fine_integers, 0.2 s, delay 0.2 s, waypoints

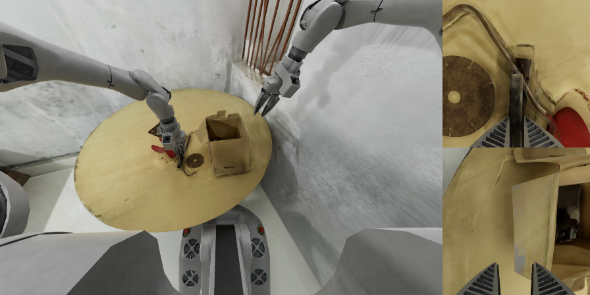R 566 -172 242, 9 25 -96, -8 97 24, 36. L 474 246 30, 0 0 -100, -4 100 0, 12. Base. Head 0 50. Camera 44 25 598, 64 -1 -77, -1 -100 1
56574,-17198,24192,-1091,30160,3784,3613,47397,24552,3005,-696,31392,9,1156,0,0,0,0,8798

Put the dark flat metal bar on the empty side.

56510,-17216,24188,-1167,30156,3705,3640,47402,24579,3163,-741,31424,-19,474,-1,0,1,0,8762
